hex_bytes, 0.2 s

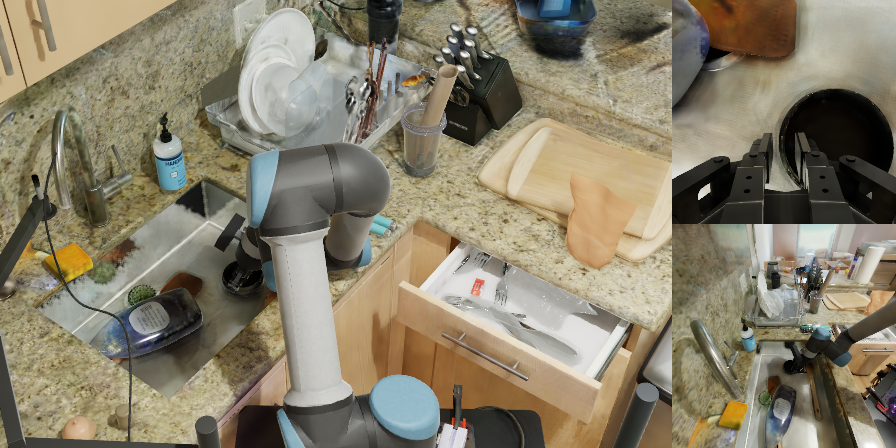R -224 1518 1424, -37 92 15, 37 -1 93, 18. Camera 1563, 0 68 73, 100 0 0

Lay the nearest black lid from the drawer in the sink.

8757E771F8107F47F84BC
